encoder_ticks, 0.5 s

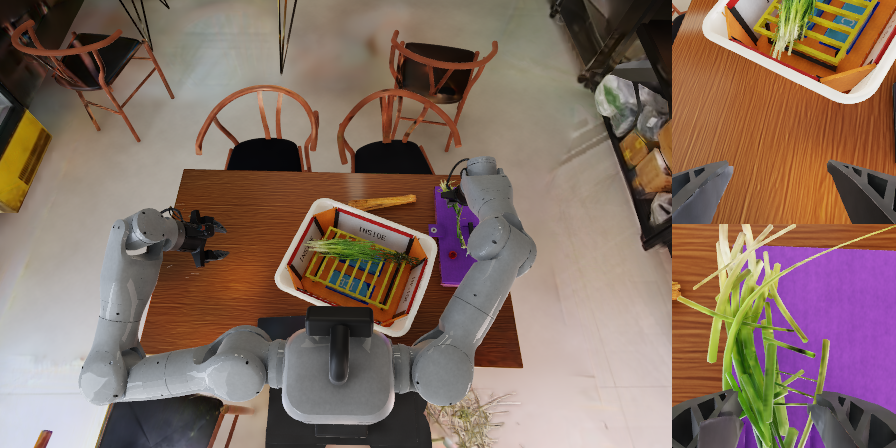R joints -157 59 107 -55 140 46 8, 572 -376 127, 24 0 -97, 1 -100 0, 39. L joints -49 13 26 -111 -23 23 -89, 333 329 300, 29 -48 -83, -96 -20 -22, 55. Camera -129 -13 1305, 46 3 -89, 4 -100 -2
258,2722,3264,1417,3645,2568,2142,39,1495,2195,2340,781,1783,2314,1035,55

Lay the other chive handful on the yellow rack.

510,2718,3230,1107,3486,2530,2247,35,1495,2195,2340,781,1783,2314,1035,56
